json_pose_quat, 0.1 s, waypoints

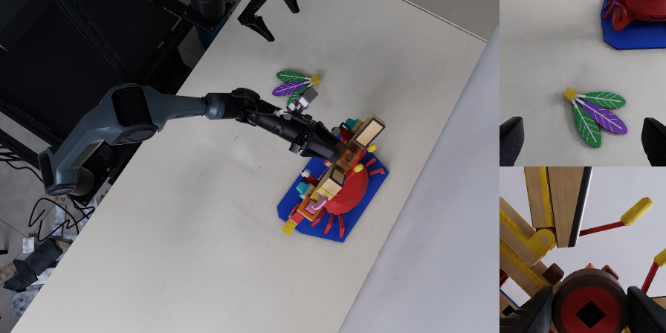R 495 72 219, 99 7 8, -1 -67 74, 51. L 232 279 203, 77 -7 -64, -10 -99 -2, 91. Camera 453 -195 964, -12 18 -98, 84 55 0
{"right": {"position": [0.495, 0.072, 0.219], "rotation": [0.275, 0.611, 0.295, 0.681], "gripper": 0.051}, "left": {"position": [0.232, 0.279, 0.203], "rotation": [0.015, 0.903, -0.049, 0.426], "gripper": 0.091}}

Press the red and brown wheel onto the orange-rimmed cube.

{"right": {"position": [0.490, 0.070, 0.218], "rotation": [0.275, 0.612, 0.294, 0.680], "gripper": 0.010}, "left": {"position": [0.232, 0.279, 0.202], "rotation": [0.016, 0.906, -0.050, 0.421], "gripper": 0.092}}
